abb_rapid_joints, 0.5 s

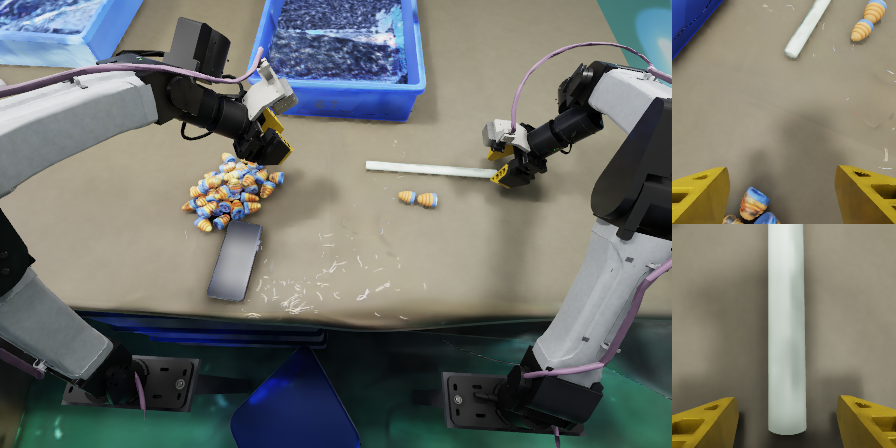R joints -15 136 110 -69 -29 -105, 444 -347 31, 5 50 -87, 100 -4 4, 51. L joints -19 106 83 -35 31 35, 402 86 149, 26 -63 -73, -90 -44 6, 53. Camera 3 -40 617, 45 4 -89, 5 -100 -2
T_ROB_R: MoveAbsJ [-14.8,136.1,110.0,-69.0,-29.3,-104.8], vmax, fine, tool0;
T_ROB_R: g_MoveTo 50.8;
T_ROB_L: MoveAbsJ [-18.6,105.9,82.6,-35.3,30.6,35.0], vmax, fine, tool0;
T_ROB_L: g_MoveTo 52.7;

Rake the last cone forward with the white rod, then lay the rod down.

T_ROB_R: MoveAbsJ [-18.0,131.6,119.2,-84.8,-27.0,-104.7], vmax, fine, tool0;
T_ROB_R: g_MoveTo 58.0;
T_ROB_L: MoveAbsJ [-26.2,136.4,111.4,-34.2,45.0,49.2], vmax, fine, tool0;
T_ROB_L: g_MoveTo 52.1;
